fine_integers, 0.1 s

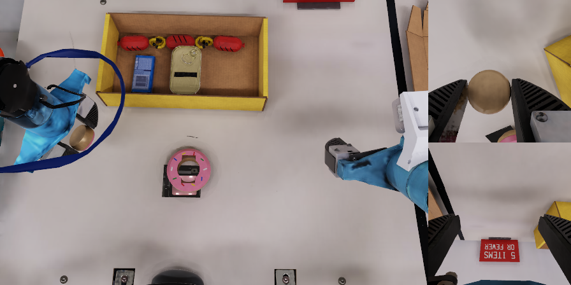R 272 -266 286, 53 4 -85, -6 100 0, 95. L 304 205 221, 5 -6 -100, 87 -48 7, 45. Camera 122 -29 834, 27 1 -96, 0 -100 -1
27200,-26589,28640,-819,25773,260,9536,30432,20512,22112,26419,15589,257,4518

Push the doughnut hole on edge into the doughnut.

27490,-26567,28833,-800,25666,281,9600,28892,16729,22682,23358,16615,-3293,0
